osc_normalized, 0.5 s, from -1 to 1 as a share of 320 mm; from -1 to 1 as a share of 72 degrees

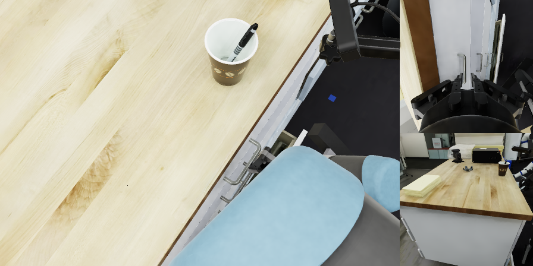R 323 -216 107, 53 22 -82, -76 -31 -57, 22. Camera 167 30 963, 31 -21 -93, -56 -83 0

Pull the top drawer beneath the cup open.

[0.046, 0.010, -0.058, 0.000, 0.000, 0.000, 0.48]
